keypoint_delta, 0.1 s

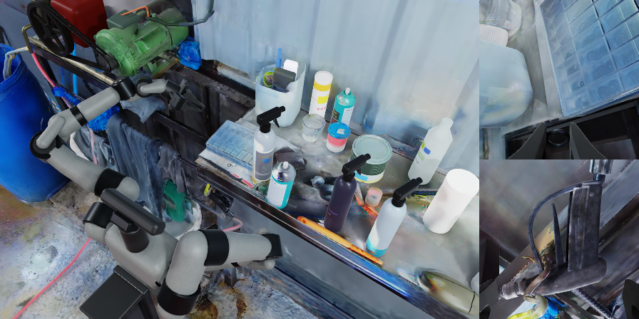R -114 1327 818, 41 19 89, -67 72 16, 75. L -127 912 1025, 83 55 -10, -53 72 -45, 13. Camera 1053, 0 75 66, 100 0 0

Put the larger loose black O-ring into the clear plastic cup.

R500500500503497499497503501 L515516489522462484511470484
